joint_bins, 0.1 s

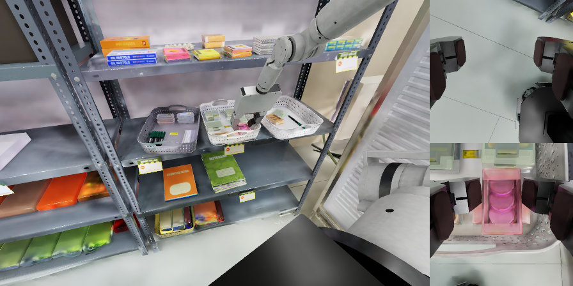R joints 56 72 76 90 -12 23 7, 625 -564 48, 47 -17 -86, -37 -93 -2, 57. L joints 30 52 98 107 -58 -138 150, 451 435 -68, 28 -2 -96, 1 -100 3, 102. Torso joints 169. Base. Head -33 38. Camera 46 -33 545, 67 -42 -61, -54 -84 -1

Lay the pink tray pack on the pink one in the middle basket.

128 128 128 128 128 127 128 170 128 128 128 128 128 128 128 255 128 128 128 128 128 128
